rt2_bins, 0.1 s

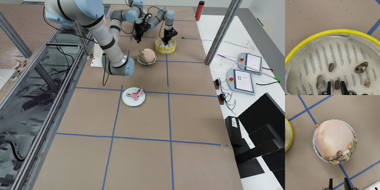R 322 8 211, 0 0 -100, -51 -86 0, 27. L 592 214 49, 0 0 -100, -77 -64 0, 24. Camera 422 -1139 995, -3 58 -82, 100 6 0

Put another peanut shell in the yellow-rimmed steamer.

0 128 128 128 128 128 128 175 128 128 128 128 128 128 184
